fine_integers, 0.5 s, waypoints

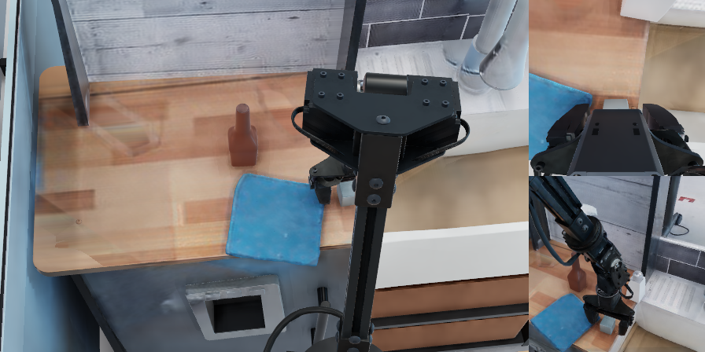R 265 -46 21, 2 -1 -100, 12 -99 1, 55. Camera -187 85 856, 49 -3 -87, -6 -100 0
26487,-4586,2142,31232,1907,330,5491

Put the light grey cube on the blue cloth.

26507,-4474,2119,31242,1941,329,0
